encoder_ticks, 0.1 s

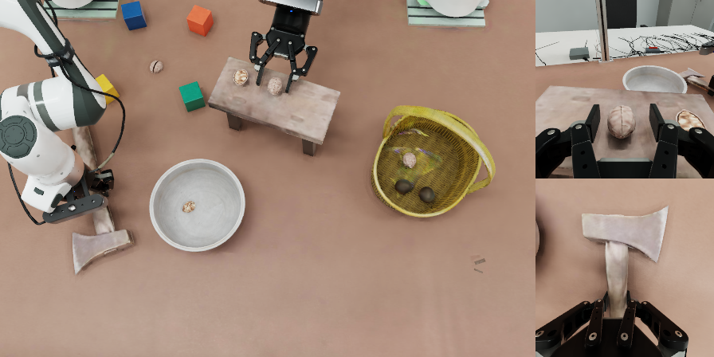R joints 10 35 4 -113 -5 148 -4, 594 -375 18, 0 1 -100, 35 -94 0, 38. L joints -111 19 49 -134 112 136 -156, 403 41 218, 92 -24 -29, -25 -97 1, 60. Camera 873 49 1033, -31 -2 -95, -3 100 -1
2161,2445,2091,768,1995,3727,2000,38,781,2261,2603,518,3324,3595,274,60

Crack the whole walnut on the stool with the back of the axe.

2161,2445,2091,768,1995,3727,2000,0,780,2258,2603,514,3324,3592,279,60
